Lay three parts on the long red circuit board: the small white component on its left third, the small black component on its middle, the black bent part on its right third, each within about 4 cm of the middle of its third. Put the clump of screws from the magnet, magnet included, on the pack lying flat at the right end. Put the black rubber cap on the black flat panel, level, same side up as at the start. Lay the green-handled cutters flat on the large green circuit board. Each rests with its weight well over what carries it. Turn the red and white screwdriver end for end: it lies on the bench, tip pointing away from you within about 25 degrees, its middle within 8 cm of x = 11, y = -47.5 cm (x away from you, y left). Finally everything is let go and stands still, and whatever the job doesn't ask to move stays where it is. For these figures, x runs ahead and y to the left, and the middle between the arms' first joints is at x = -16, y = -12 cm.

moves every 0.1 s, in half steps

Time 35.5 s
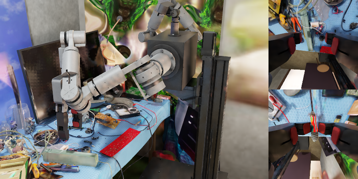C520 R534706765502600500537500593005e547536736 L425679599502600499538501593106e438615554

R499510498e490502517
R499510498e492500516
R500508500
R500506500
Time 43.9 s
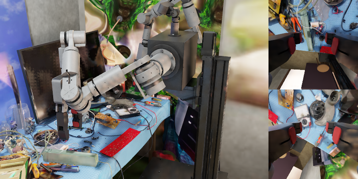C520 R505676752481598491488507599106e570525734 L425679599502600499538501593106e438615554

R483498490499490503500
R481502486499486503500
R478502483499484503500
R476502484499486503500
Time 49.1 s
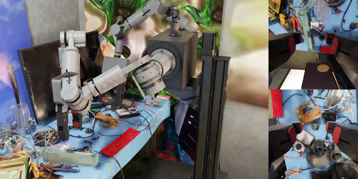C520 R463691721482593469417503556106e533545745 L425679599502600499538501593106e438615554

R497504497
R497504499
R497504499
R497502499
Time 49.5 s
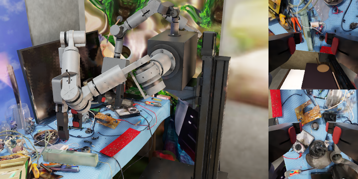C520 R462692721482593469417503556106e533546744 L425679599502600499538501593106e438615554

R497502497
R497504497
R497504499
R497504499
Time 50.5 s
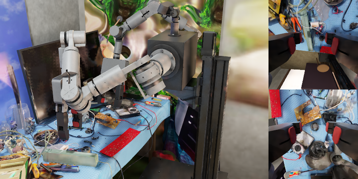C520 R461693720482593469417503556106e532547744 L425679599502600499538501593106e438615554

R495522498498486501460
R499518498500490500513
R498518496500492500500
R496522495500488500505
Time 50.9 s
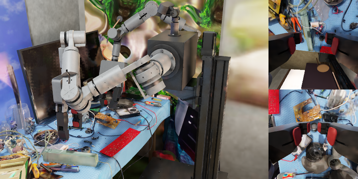C520 R460697719484593468412502548057e528551746 L425679599502600499538501593106e438615554

R497516499500490500525
R497516499500492500500
R497520497500490500507
R499520498500488500516
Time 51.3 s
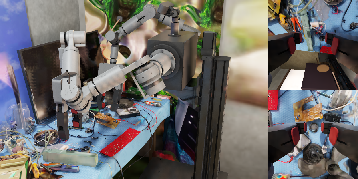C520 R459701719486593467410502543072e525554748 L425679599502600499538501593106e438615554

R500512500500494500500e492516490
R499510498500496500515e495514487
R498512496500496500507
R499514498
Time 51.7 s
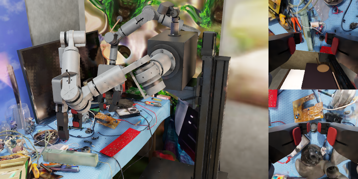C520 R459704719488593466408502539057e523558747 L425679599502600499538501593106e438615554

R501512497500496500517
R499510498
R499510498
R500508500500500500517
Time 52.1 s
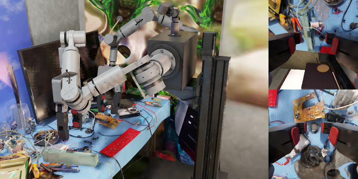C520 R459706718488593466407502538070e522559747 L425679599502600499538501593106e438615554

R500508500
R499508498
R499508498500500500523
R500506500
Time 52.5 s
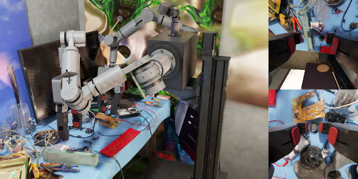C520 R459707718488593466407502538060e522560747 L425679599502600499538501593106e438615554

R500506500500500500507
R500506500500500500517
R500504500
R500504500500498500514
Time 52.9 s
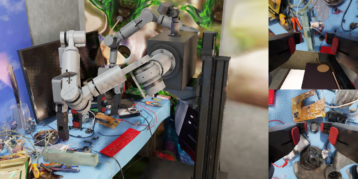C520 R459708718488593466407502538069e522561747 L425679599502600499538501593106e438615554

R500504500500498500507
R500504500
R500504500500500500516
R499506498
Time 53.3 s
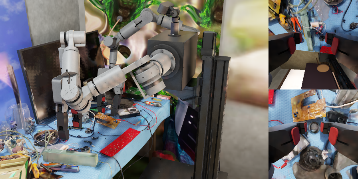C520 R459709718489593466407502537055e521562747 L425679599502600499538501593106e438615554

R499506498
R500504500500500500512
R500504500
R498504501
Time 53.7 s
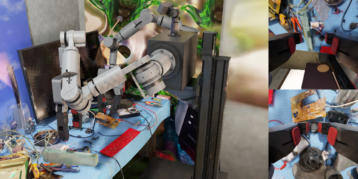C520 R459710718489593465407503537058e521562747 L425679599502600499538501593106e438615554

R500502500500500500518
hold
hold
R502498499500500500514
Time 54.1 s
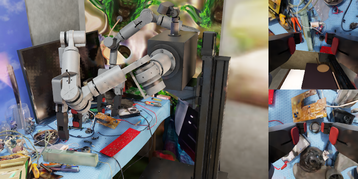C520 R459710717489593465407503538069e521562747 L425679599502600499538501593106e438615554

R498500501
R500500506
R500498504502500499518
Re498508494
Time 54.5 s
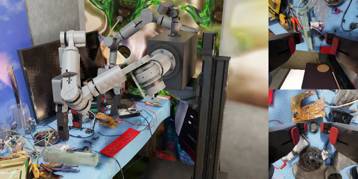C520 R458709718489593466407502538054e521562747 L425679599502600499538501593106e438615554

hold
R499500498498500501524
hold
R498500501500500500506
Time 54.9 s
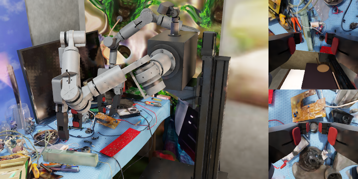C520 R459709718489593466407502537049e521562747 L425679599502600499538501593106e438615554

R501500502500500500520
hold
R500500500500500500507
R500500500500500500515
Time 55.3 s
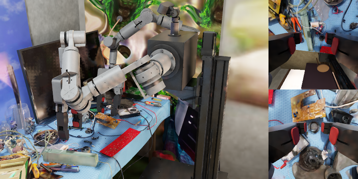C520 R459709718489593466407502537063e521562747 L425679599502600499538501593106e438615554

hold
R500500500500500500511
R500500500500500500509
hold
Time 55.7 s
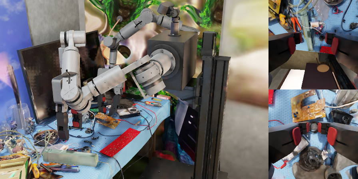C520 R459709718489593466407502537058e521562747 L425679599502600499538501593106e438615554

R502500499500500500517
R500500500500500500506
hold
R500500500500500500517
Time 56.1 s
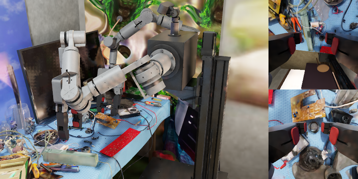C520 R459709718488593466407502537070e521562747 L425679599502600499538501593106e438615554

hold
hold
R500500500502500499513
hold
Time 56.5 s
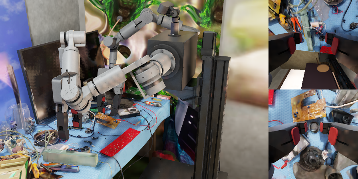C520 R459709718489593466407503538056e521562747 L425679599502600499538501593106e438615554

R500500500500500500508
R500500500500500500521
hold
R500500500500500500511
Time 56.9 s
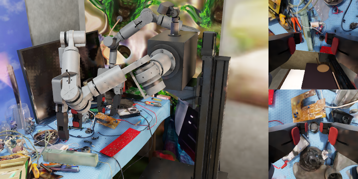C520 R459709718489593466407503538066e521562746 L425679599502600499538501593106e438615554

R501500502500500500514
hold
R500500500500500500516
R500500500500500500508
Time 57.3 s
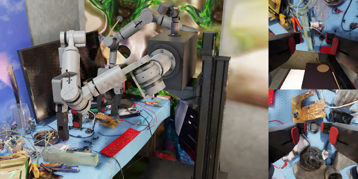C520 R459709718489593466407503538055e521562746 L425679599502600499538501593106e438615554

hold
R500500500500500500516
hold
R500500500500500500505
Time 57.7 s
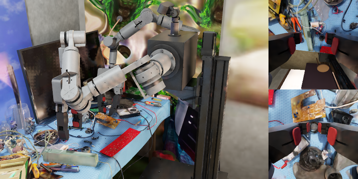C520 R459709718489593466407503538058e521562746 L425679599502600499538501593106e438615554

R500500500500500500522
hold
R498500501500500500507
R500500500500500500460
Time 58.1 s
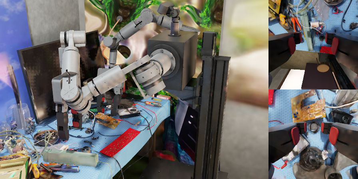C520 R459709717489593466407503538053e521562746 L425679599502600499538501593106e438615554

R500500500500500500460
R498500501500500500480
hold
hold
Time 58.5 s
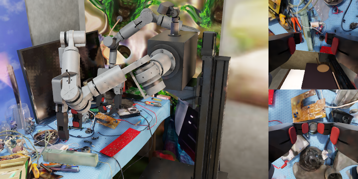C520 R459709718489593466407503537009e521562746 L425679599502600499538501593106e438615554

hold
R500502500
R502504499
R500506500
R500508500
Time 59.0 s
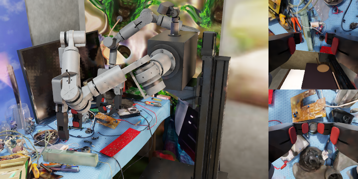C520 R459710718489593466407503538009e521562747 L425679599502600499538501593106e438615554

R500508500
R500508500
R500506500
hold
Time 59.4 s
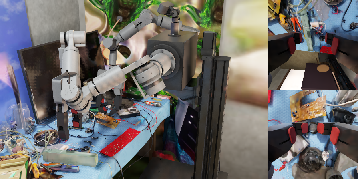C520 R459711718489593466407503538008e521563747 L425679599502600499538501593106e438615554

R500498500
R500494500
R500484500
R502476499
R500470500
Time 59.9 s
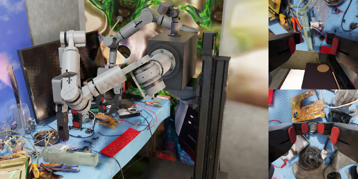C520 R458708718488593466407502537008e522561746 L425679599502600499538501593106e438615554

R500470500
R500472500
R500476500
R500474500
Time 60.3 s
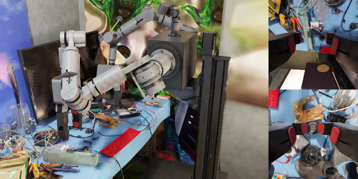C520 R458702718489593466407502537008e523558746 L425679599502600499538501593106e438615554

R500472500
R500472500
R500476500
R500486500
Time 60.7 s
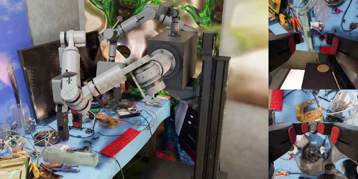C520 R458698718489593466407502537008e525556745 L425679599502600499538501593106e438615554

hold
hold
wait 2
R504496509500506500497
R508490520500510500497
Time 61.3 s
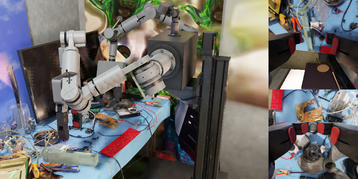C520 R460696719488593466408503539008e526554745 L425679599502600499538501593106e438615554

R507486523500512500497
R507484523499514498497
R509486522499514498497
R508490519500510500497
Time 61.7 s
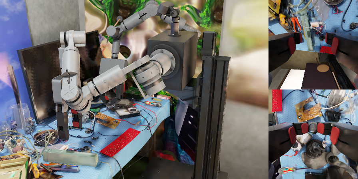C520 R462694723486594467412504548008e529550746 L425679599502600499538501593106e438615554

R508490519502510499497
R509486522501512497497
R509486522499512498497
R509486522500512500497
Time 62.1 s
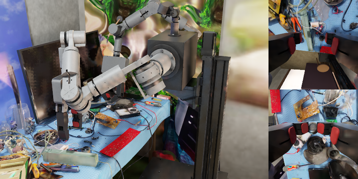C520 R464691728485594469416504555008e532547746 L425679599502600499538501593106e438615554

R509486522500514500497
R507488517499512498497
R506490519501510497497
R509488522502512499497
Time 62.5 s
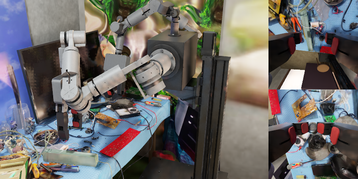C520 R465689732483594471422505562008e534544747 L425679599502600499538501593106e438615554

R512488523500514500497e518480508
R509486522499514498497e516482513
R508486525499512498497
R508490519500510500497
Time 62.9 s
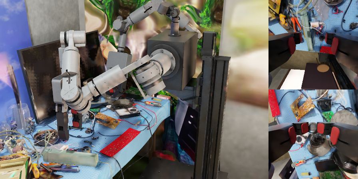C520 R467686737481594472428506569008e537540748 L425679599502600499538501593106e438615554

R508492519502510499497
R509492522502512499497
R510492524499514498497
R512490525499514498497
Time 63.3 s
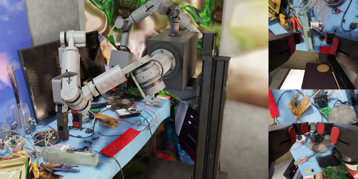C520 R470685742480595475434506575008e540538748 L425679599502600499538501593106e438615554

R512490523501514497497
R507494517500510500497
R508496519500510500497
R510498524501512497497
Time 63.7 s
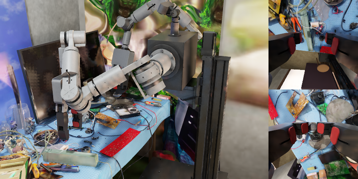C520 R472683746479595477441507581008e542536748 L425679599502600499538501593106e438615554

R511496526501512497497
R512496525500512500497e513490510
R512498525500514500497e513488510
R508498520500510500497
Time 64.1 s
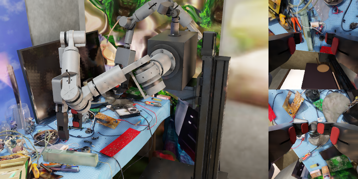C520 R474683751478595479449507586008e544535749 L425679599502600499538501593106e438615554

R508498519500510500497
R512500523501512497497
R512500525501514497497
R512500525499512498497
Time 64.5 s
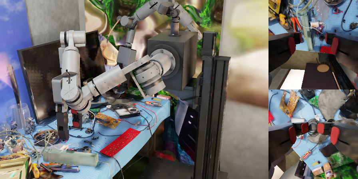C520 R476683756477596481457507590008e546534749 L425679599502600499538501593106e438615554

R512500525499512498497
R510500520500510500497
R510500520500512500497
R510500524501512497497
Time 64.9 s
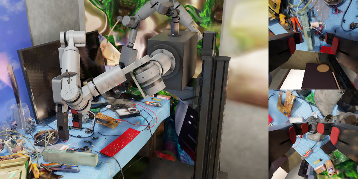C520 R479683760477596483465508593008e547533750 L425679599502600499538501593106e438615554

R510500524501512497497
R514502524499514498497
R512500525500514500497
R510500520500510500497
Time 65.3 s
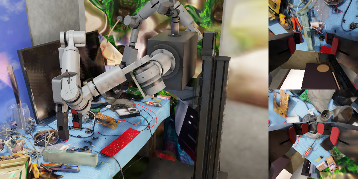C520 R482683765476596486473508596008e548533750 L425679599502600499538501593106e438615554

R510500520500510500497
R512500523501512497497
R511500526501512497497
R512502525499514498497e506494510
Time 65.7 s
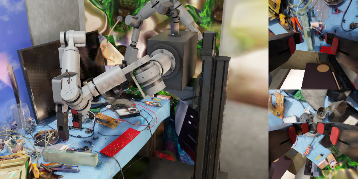C520 R483683770476596488481508598008e548532750 L425679599502600499538501593106e438615554

R512500525500514500497e509494511
R512500519500510500497
R508500520502510499497
R510500524501512497497
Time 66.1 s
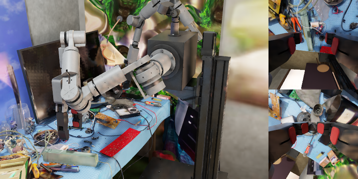C520 R486683775476597490491508599008e550531751 L425679599502600499538501593106e438615554

R512500525499512498497
R515500526499514498497
R512500525499514498497
R508500520500510500497
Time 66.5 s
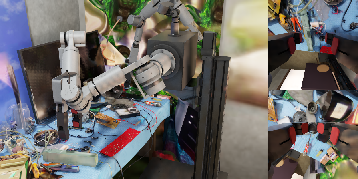C520 R489683781476597493500507600008e550531752 L425679599502600499538501593106e438615554

R510502520502510499497
R512502523501512497497
R512502525499512498497
R514504524499514498497
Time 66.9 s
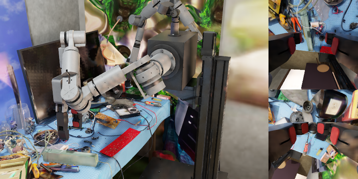C520 R491683785477597495509507599008e550531752 L425679599502600499538501593106e438615554

R512504525502514499497
R510502520502510499497
R508508519500508500497e500500515
R508514520499508498497e496502521
